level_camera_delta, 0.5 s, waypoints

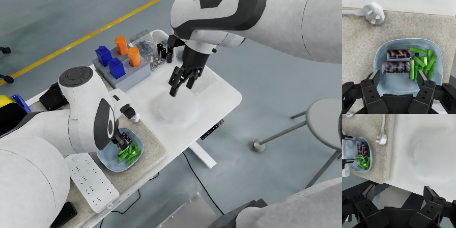R 38 580 430, -28 91 -31, 62 42 66, 85. L -178 674 295, 4 100 1, 68 -2 -73, 65. Camera 781, 1 86 50, 100 -1 0

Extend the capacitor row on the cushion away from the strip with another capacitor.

R500500500500500500501 L500522506499498503499
